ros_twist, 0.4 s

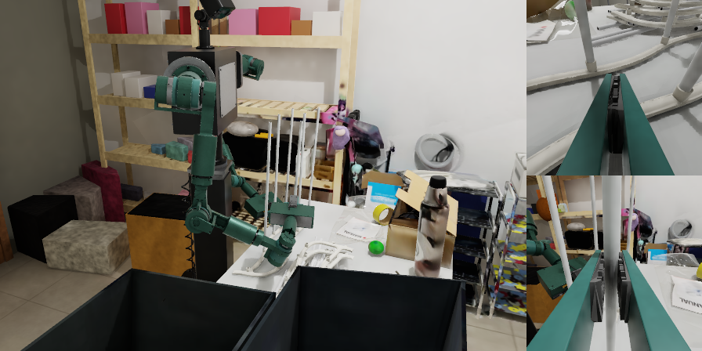R 331 -112 210, -1 100 1, 100 1 -5, 10. L 264 52 35, 72 -60 -35, -64 -77 0, 0. Base. Head -15 58. Camera 437 -1515 821, -15 93 -34, 99 16 0

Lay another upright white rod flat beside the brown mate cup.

right_twist: {linear: {x: -0.001, y: 0.001, z: 0.011}, angular: {x: 0.00, y: 0.00, z: 0.00}}
right_gripper: {position: 0.000}
left_twist: {linear: {x: 0.001, y: -0.002, z: 0.002}, angular: {x: 0.00, y: 0.00, z: 0.00}}
left_gripper: {position: 0.000}
cmd_vel: {linear: {x: 0.000, y: 0.000}, angular: {z: 0.000}}
head: {pan: 0.00, tilt: 0.00}
